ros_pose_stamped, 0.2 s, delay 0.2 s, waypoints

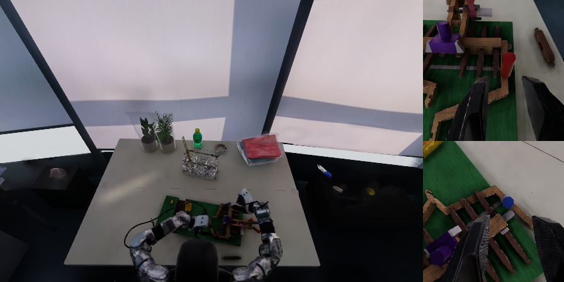R 374 -163 90, 43 63 -64, 70 -69 -21, 37. L 239 -42 89, -11 -85 -52, -99 12 0, 30. Camera -104 -17 1073, 69 -1 -73, 2 -100 3
right_pose: {position: {x: 0.3740, y: -0.1629, z: 0.0899}, orientation: {x: -0.852, y: -0.310, z: -0.343, w: 0.247}}
right_gripper: {position: 0.0366}
left_pose: {position: {x: 0.2393, y: -0.0416, z: 0.0890}, orientation: {x: 0.578, y: -0.652, z: 0.325, w: 0.369}}
left_gripper: {position: 0.0304}

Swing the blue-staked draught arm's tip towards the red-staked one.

right_pose: {position: {x: 0.3759, y: -0.1593, z: 0.0955}, orientation: {x: -0.846, y: -0.318, z: -0.348, w: 0.249}}
right_gripper: {position: 0.0378}
left_pose: {position: {x: 0.2399, y: -0.0408, z: 0.0892}, orientation: {x: 0.576, y: -0.653, z: 0.321, w: 0.372}}
left_gripper: {position: 0.0313}
